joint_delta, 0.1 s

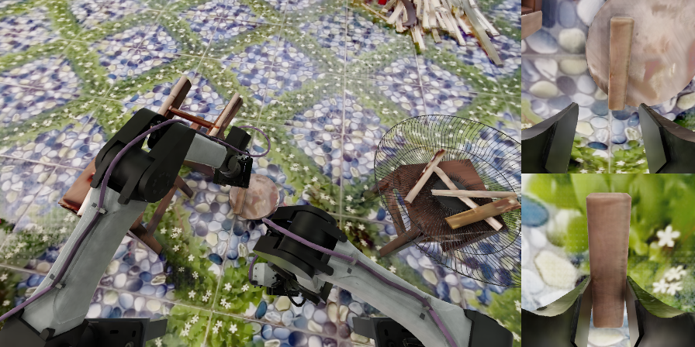R joints 59 174 52 55 -12 -26, 123 -73 35, 3 43 -90, 100 -5 0, 32. L joints -28 162 99 -10 -5 -17, 425 88 134, 31 -7 -95, -18 -98 1, 64. Camera 67 1 875, 47 0 -88, 0 -100 0

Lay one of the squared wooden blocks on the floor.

R498518507533473477468 L492553552477498493499
